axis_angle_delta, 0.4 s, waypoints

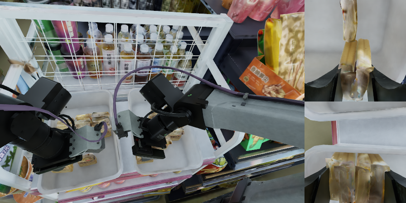R 222 -94 85, -1 56 -83, 99 -10 -8, 61. L 237 128 86, -5 -27 -96, -100 4 4, 28. Camera 61 -2 566, 54 -28 -80, -28 -95 15

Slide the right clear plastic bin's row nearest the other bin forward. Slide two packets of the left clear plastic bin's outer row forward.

right position: -1.2 -0.5 -3.2; rotation: -0.43 -0.59 -0.69 1.7; gripper: 4.5
left position: -2.0 0.5 -3.5; rotation: 0.32 0.94 0.08 0.9; gripper: 1.7
